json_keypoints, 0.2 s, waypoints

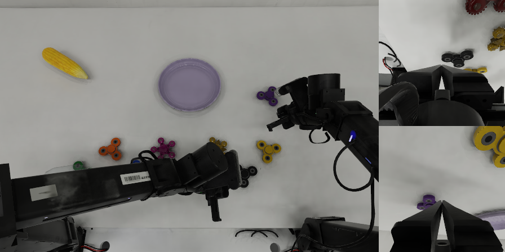R 330 -257 49, 46 22 -86, -42 91 1, 0. L 127 -97 56, 5 -62 -78, 100 9 -1, 0. Camera 4 -6 700, 41 1 -91, 0 -100 -1
{"right": {"points": [275.5, -283.6, 152.1, 334.5, -265.9, 48.6, 326.0, -247.7, 48.8]}, "left": {"points": [120.9, -22.2, 149.6, 136.7, -96.1, 55.8, 116.8, -97.9, 56.0]}}

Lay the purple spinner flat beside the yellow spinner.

{"right": {"points": [278.6, -281.9, 156.1, 340.1, -262.3, 54.5, 331.3, -244.3, 54.6]}, "left": {"points": [121.9, -22.9, 148.8, 137.7, -97.0, 55.2, 117.7, -98.7, 55.4]}}
